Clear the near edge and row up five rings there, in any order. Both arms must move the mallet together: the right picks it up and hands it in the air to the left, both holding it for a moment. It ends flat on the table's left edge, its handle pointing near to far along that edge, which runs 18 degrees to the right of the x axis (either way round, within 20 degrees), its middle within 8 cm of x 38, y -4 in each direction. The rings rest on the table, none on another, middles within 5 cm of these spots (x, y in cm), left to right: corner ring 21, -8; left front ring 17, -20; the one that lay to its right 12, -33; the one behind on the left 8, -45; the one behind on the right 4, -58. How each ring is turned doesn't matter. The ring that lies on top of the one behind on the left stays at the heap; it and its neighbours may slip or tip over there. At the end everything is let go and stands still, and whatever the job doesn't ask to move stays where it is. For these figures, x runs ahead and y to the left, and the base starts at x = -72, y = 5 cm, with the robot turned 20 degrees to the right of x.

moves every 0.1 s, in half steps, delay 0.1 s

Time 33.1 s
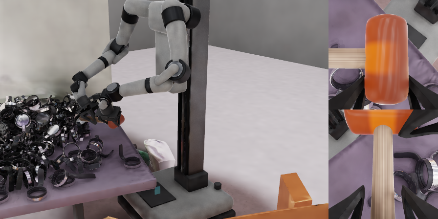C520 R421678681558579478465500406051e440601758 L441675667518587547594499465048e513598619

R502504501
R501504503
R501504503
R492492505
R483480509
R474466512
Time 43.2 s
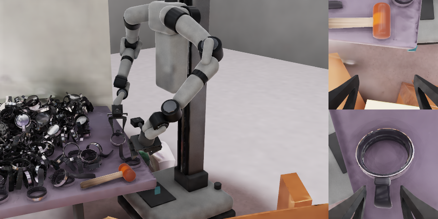C520 R441701700504594468401500488044e454598779 L478672581477587544588500547069e543575604

hold
hold
R500480504
R500460507
R494438499503488499506
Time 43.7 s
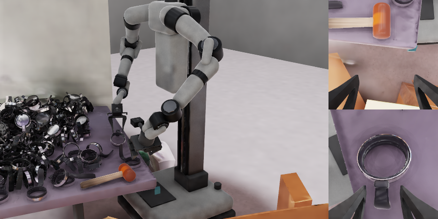C520 R441697698504594465401500487044e453597779 L478672581477587544588500547069e543575604

R483430497504476500506
R463428460502458501500
R450440440501444503500
R437462414501440503500
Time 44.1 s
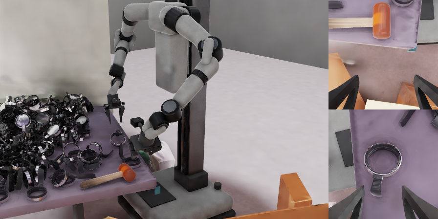C520 R438684695513594470406501465049e446589778 L478672581477587544588500547069e543575604

R434476396498438503500
R436488388497438501500
R442492386498438499500
R445494393498442499500
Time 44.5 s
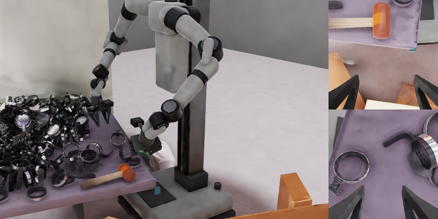C520 R425681676525594479431502427049e436590763 L478672581477587544588500547069e543575604

R447490397496448500500
R463492422497462501500
R481496447500476500500
R496498472500488500500
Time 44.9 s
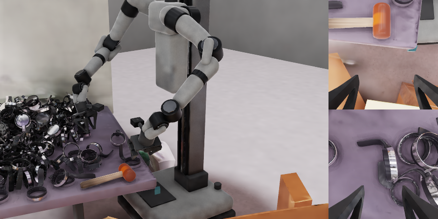C520 R415680659531594486458500409049e432594743 L478672581477587544588500547069e543575604

R497500493
hold
R500504504
R501504503
R501504503
hold
R507522500500494500500
R514542497499490497500
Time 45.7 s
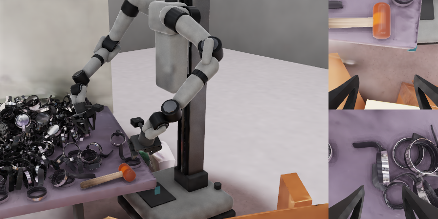C520 R415681657531594488463500407049e431594738 L478672581477587544588500547069e543575604

R515558495499490497500
R523558481497490498500
R522548483497494498500
R516538484
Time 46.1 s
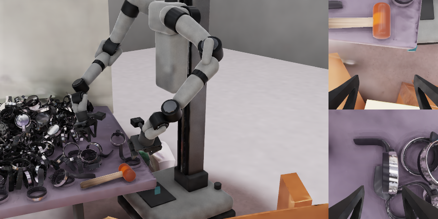C520 R417692658533594492470502405049e433597732 L478672581477587544588500547069e543575604

R509534489
R511534490
R511520490498500499460
R508506491498500499460
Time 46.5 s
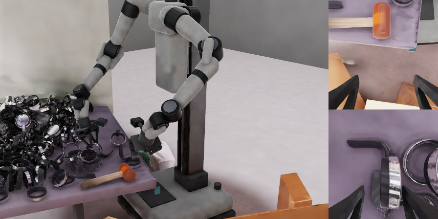C520 R419698657533594492470502405042e435599727 L478672581477587544588500547069e543575604

R502500492497500501465
R501500494497500501478
R499500495497500501478
R499500495498500499478
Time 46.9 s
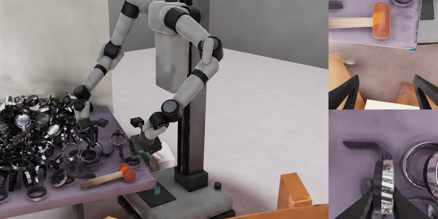C520 R419698657533594491470502405022e436599726 L478672581477587544588500547069e543575604

R501488498
R503476499
R509464501
R506462513
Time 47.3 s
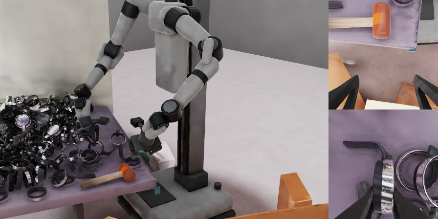C520 R421695654534593489472499404022e436599729 L478672581477587544588500547069e543575604

R506470517
R509478517
R506490513
R499498509503502499481
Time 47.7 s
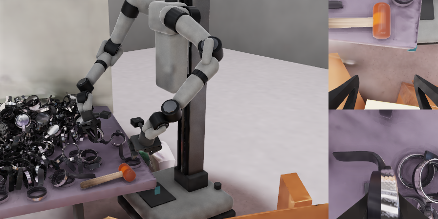C520 R423688655533594489471499404019e434597735 L478672581477587544588500547069e543575604

R497502505503502499482
R498500503503502499483
R498500503503502499483
hold
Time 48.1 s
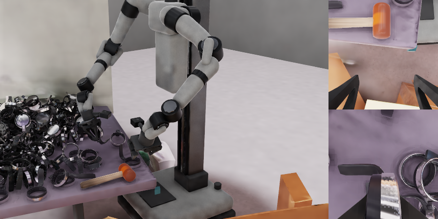C520 R423688656533594489471500404018e434597736 L478672581477587544588500547069e543575604

hold
hold
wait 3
R521508501496500491490
R540516503494500483490
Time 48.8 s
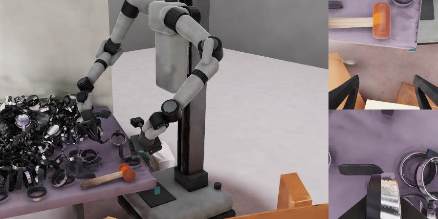C520 R423688656534593490470500405018e434598736 L478672581477587544588500547069e543575604

R573530506490500466490
R599544510485500454490
R594550510488500458490
R584546499488500465490
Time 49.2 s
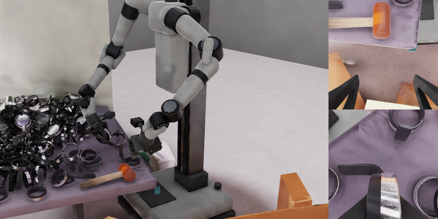C520 R436694660554583484470502405018e437602735 L478672581477587544588500547069e543575604

R547540491492500482490
R520538491497498493490
R509530489
R511524486
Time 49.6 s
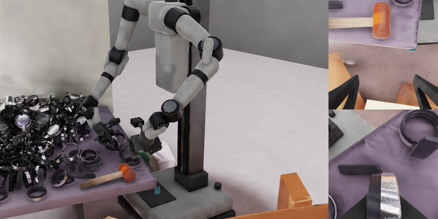C520 R444703661564575483470504405018e442606727 L478672581477587544588500547069e543575604

R510514487
R511504490
R510502494497500498528
R508500498498500499528
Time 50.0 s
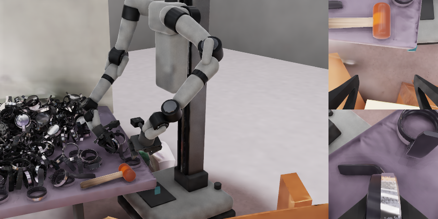C520 R443705659564575482470503405020e443606722 L478672581477587544588500547069e543575604

R508502498498500499523
R505502496497500501505
R500502496
hold
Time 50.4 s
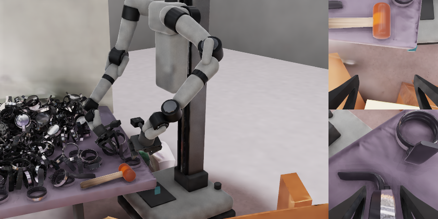C520 R445704658565574481471501404044e443606722 L478672581477587544588500547069e543575604

hold
hold
R493482503
R485460505
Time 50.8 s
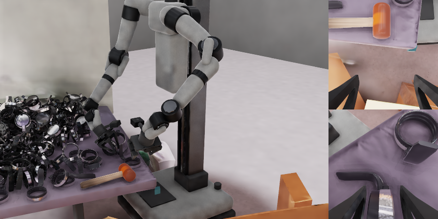C520 R446703658565574481471501404044e442606723 L478672581477587544588500547069e543575604

R464436514
R449420519
R448432520503522502488
R454450519504544500488
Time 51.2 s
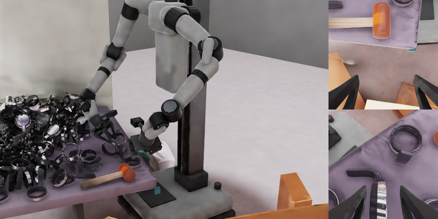C520 R440689657564574477467499405041e438602735 L478672581477587544588500547069e543575604

R455474525504558500493
R457486526505560499500
R459496522505560499500
R460500516503562499500
